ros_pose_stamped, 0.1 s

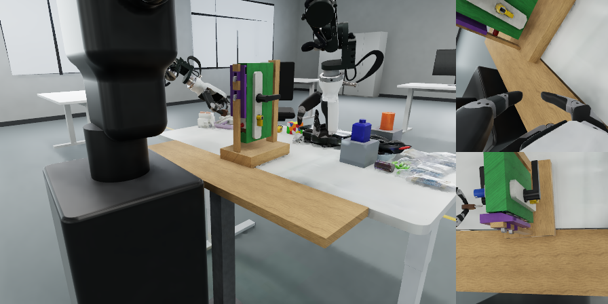R 405 -235 167, -18 77 -61, 57 -42 -70, 22, tips -3 115 203, -4 158 209, -13 120 143, -34 125 145, -52 130 146. L 402 152 154, 5 -66 -75, 99 11 -3, 10, tips 11 120 204, 12 152 207, 20 120 144, 41 126 145, 59 131 145. Camera -231 -769 348, 55 78 -30, 81 -58 -1
right_pose: {position: {x: 0.4052, y: -0.2354, z: 0.1667}, orientation: {x: -0.841, y: -0.311, z: -0.055, w: 0.439}}
right_gripper: {position: 0.0221}
right_thumb: {thumb_x: -0.0031, thumb_y: 0.1146, thumb_z: 0.2034}
right_index: {index_x: -0.0039, index_y: 0.1575, index_z: 0.2092}
right_middle: {middle_x: -0.0127, middle_y: 0.1202, middle_z: 0.1433}
right_ring: {ring_x: -0.0338, ring_y: 0.1247, ring_z: 0.1447}
right_little: {little_x: -0.0518, little_y: 0.1304, little_z: 0.1461}
left_pose: {position: {x: 0.4018, y: 0.1525, z: 0.1543}, orientation: {x: 0.619, y: 0.701, z: -0.247, w: 0.256}}
left_gripper: {position: 0.0102}
left_thumb: {thumb_x: 0.0106, thumb_y: 0.1205, thumb_z: 0.2036}
left_index: {index_x: 0.0120, index_y: 0.1518, index_z: 0.2072}
left_middle: {middle_x: 0.0202, middle_y: 0.1196, middle_z: 0.1440}
left_ring: {ring_x: 0.0406, ring_y: 0.1256, ring_z: 0.1450}
left_little: {little_x: 0.0585, little_y: 0.1308, little_z: 0.1455}

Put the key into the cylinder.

right_pose: {position: {x: 0.4051, y: -0.2355, z: 0.1667}, orientation: {x: -0.841, y: -0.311, z: -0.055, w: 0.439}}
right_gripper: {position: 0.0264}
right_thumb: {thumb_x: -0.0031, thumb_y: 0.1155, thumb_z: 0.2032}
right_index: {index_x: -0.0039, index_y: 0.1568, index_z: 0.2088}
left_pose: {position: {x: 0.4037, y: 0.1467, z: 0.1559}, orientation: {x: 0.618, y: 0.702, z: -0.247, w: 0.256}}
left_gripper: {position: 0.0000}
left_thumb: {thumb_x: 0.0106, thumb_y: 0.1203, thumb_z: 0.2037}
left_index: {index_x: 0.0120, index_y: 0.1519, index_z: 0.2073}
left_middle: {middle_x: 0.0202, middle_y: 0.1197, middle_z: 0.1440}
